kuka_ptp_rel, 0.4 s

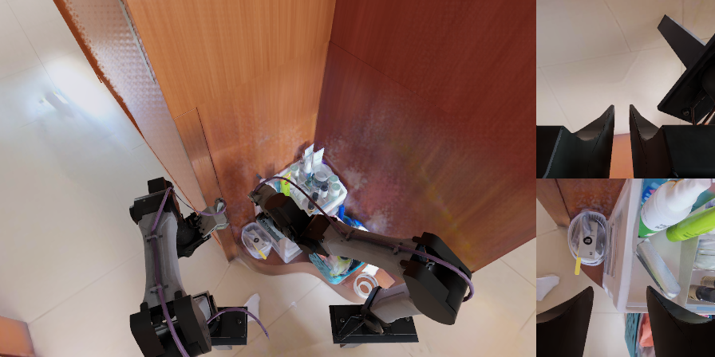R joints 52 81 48 -10 17 -3, 263 30 348, 66 38 -65, 65 -73 23, 50. L joints 18 66 59 -82 15 80, 158 271 382, 10 -23 -97, -89 -46 2, 13. Camera -146 43 1160, 57 1 -82, -1 -100 -2

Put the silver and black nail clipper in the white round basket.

R: PTP_REL {A1 -11.66, A2 0.63, A3 -0.56, A4 1.20, A5 -19.47, A6 -18.87}
R: GRIP(43.0)
L: GRIP(12.3)
